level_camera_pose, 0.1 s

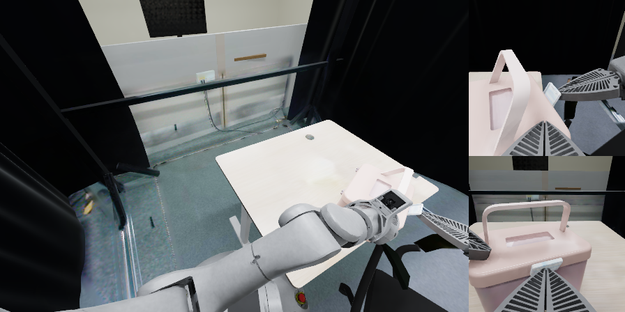R 562 486 240, -37 34 87, 92 -1 39, 0. L 452 470 237, 83 46 32, 36 0 -93, 0. Base. Camera 627, 0 70 71, 100 0 0
R640622310463534587592499539000 L613618309583546532536500407000 B500500500

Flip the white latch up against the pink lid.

R640621311463534587592500539000
